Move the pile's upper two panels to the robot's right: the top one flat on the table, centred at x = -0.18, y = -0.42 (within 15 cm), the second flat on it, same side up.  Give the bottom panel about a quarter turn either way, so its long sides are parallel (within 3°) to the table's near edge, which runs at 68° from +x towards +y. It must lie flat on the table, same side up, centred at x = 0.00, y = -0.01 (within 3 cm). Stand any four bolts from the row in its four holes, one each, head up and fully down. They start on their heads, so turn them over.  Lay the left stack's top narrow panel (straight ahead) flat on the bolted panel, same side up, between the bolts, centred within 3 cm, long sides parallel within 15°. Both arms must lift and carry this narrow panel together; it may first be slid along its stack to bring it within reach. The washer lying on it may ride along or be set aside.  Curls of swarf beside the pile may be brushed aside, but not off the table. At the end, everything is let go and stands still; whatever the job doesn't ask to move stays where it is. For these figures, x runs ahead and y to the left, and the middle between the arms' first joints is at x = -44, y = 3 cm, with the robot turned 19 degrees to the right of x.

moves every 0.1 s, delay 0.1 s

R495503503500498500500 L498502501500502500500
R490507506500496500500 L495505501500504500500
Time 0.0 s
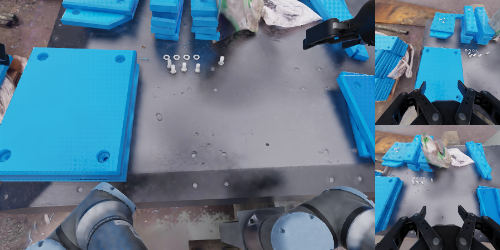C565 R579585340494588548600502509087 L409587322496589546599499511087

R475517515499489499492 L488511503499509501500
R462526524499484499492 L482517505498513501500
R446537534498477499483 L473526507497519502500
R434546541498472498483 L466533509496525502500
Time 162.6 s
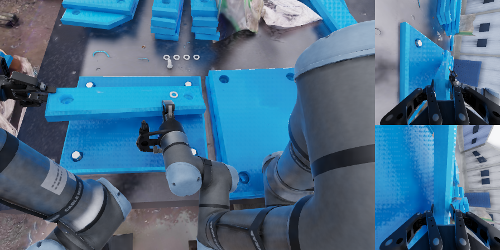C565 R491661340481547586505413549046 L408647342593536509535407512043

R504520493 L503525496499503500490
R503513497 L502517497
R503508498 L502511498
R503505499 L502506498
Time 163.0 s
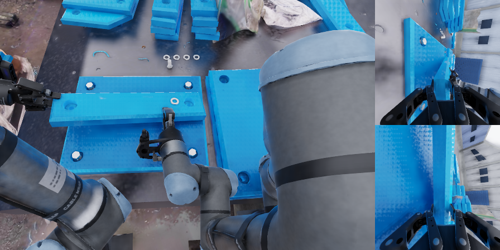C565 R491666338482546587507412547046 L408653341593537506536407511043

R503503499 L502503498
R503502499 L502502498
R503502499 L502501498
R503502499 L502501498
R503502499 L502501498
R503501500499500500514 L502500498
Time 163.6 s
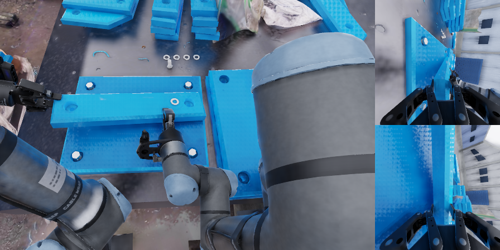C565 R491667338482546587507412547046 L408654341593537506536407511043

R503500501 L502500498
R503499502499500500511 L502500498
R503497503499500500511 L502500498
R504497501497500499515 L502500498
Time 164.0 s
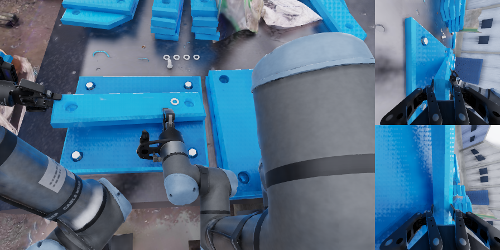C565 R491667338482546587507412548053 L408655341593537506536407511042

R504496499495500499500
R506496490495500499500
R507496481495500499505
R509490475496500500500 L500506499501500498490
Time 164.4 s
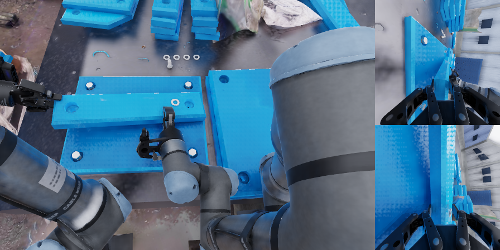C565 R491666337482549586506414550060 L409654340593537506536407512042

R510485472 L499512499501500497490
R510471474 L498519499503500496490
R509459477 L496525499504500495490
R509454481 L496529499504500495490
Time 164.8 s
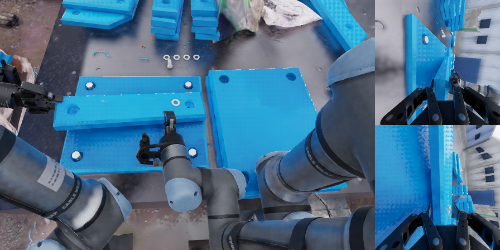C565 R492662331482551584506415553062 L409657340594534506533406511042

R508453484 L495532499505500494490
R507461487 L496529499504500495490
R506469491 L496526499504500495490
R505480494 L497517499503500497514
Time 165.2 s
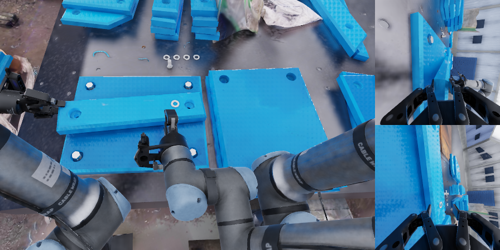C565 R493652327482551584506415553062 L408664340595529506529405508042

R504488497 L499510500
R504494499 L500503500501500499511
R503497500 L501499501501500500511
R503499500 L502498501500500504514
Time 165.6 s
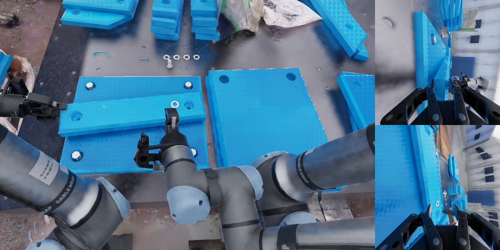C565 R494648326482551584506415553062 L408667339596527507527404507049

R503499500 L502498501500500507500
R503500500 L503499501500500514506
R502500500 L504499501499500520508
R502501500 L504500502499500523510
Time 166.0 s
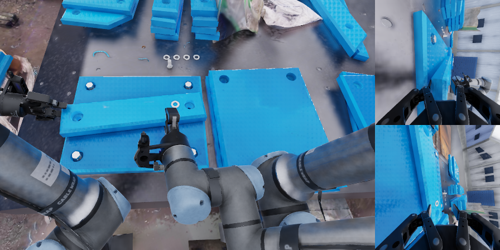C565 R494647326482551584506415553062 L409667339595532506531405507056

L504500502499500524508
L498500501499500519507
L492499501500500515505
L484496500500500510500
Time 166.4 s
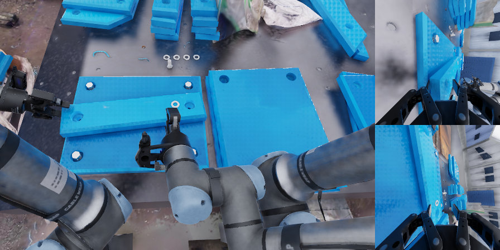C565 R495648326482551584506415553062 L410667339588547506546412508064

L478493500500500506500
L476478500500500503500
L473463501
L475454501
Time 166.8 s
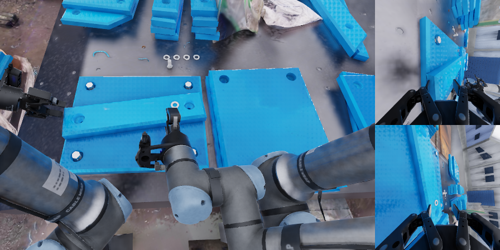C565 R495648326482551584506415553062 L406665339584553505553416509066

L477449501
L481455501
L485463501
L489475501
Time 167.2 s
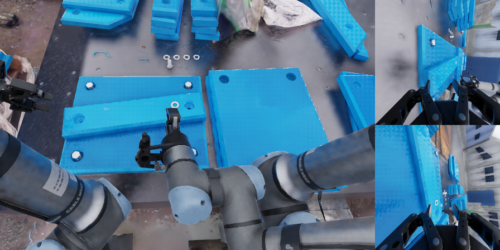C565 R495648326482551584506415553062 L401654339584553505553416509066

L493484501
L495491501
L496495501
L497497501
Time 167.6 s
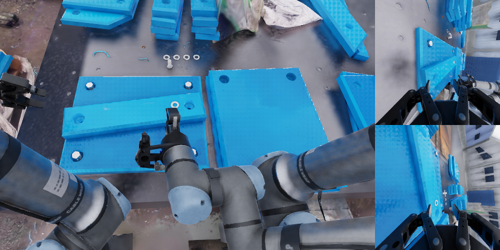C565 R495648326482551584506415553062 L399650339584553505553416509066

L497498501
L498498501
L498499501
hold
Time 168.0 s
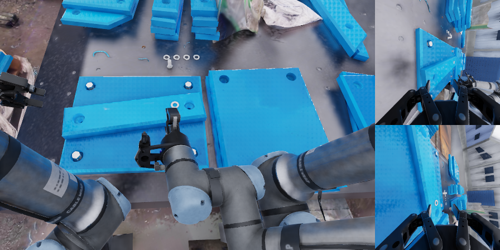C565 R495648326482551584506415553062 L399649339584554505553416509066

hold
hold
hold
hold
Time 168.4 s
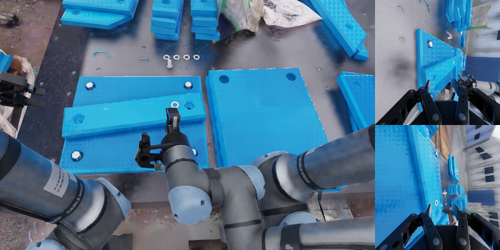C565 R495648326482551584506415553062 L398649339584554505554416508066

hold
hold
hold
hold
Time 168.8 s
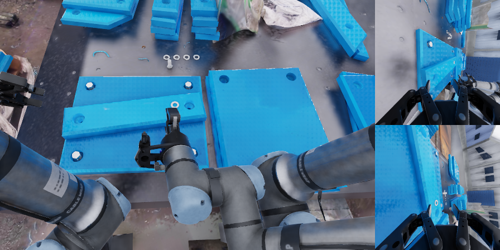C565 R495648326482551584506415553062 L398649339584554505554416508066

hold
hold
hold
hold
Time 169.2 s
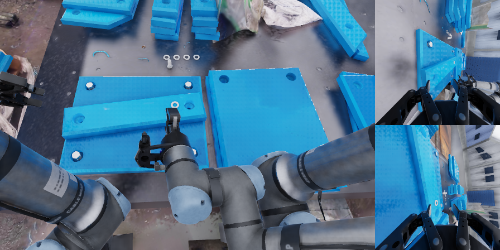C565 R495648326482551584506415553062 L398649339584554505554416508066

done
